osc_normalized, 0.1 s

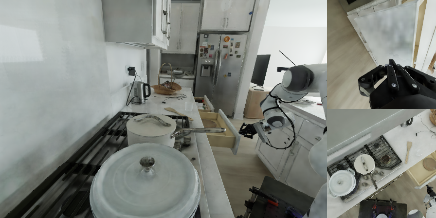R 426 -538 -122, 78 10 -61, 61 7 79, 0. Camera 196 586 426, 63 -69 -35, -73 -68 3

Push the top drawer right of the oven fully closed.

[0.006, 0.003, 0.001, 0.000, 0.000, 0.000, 1.00]
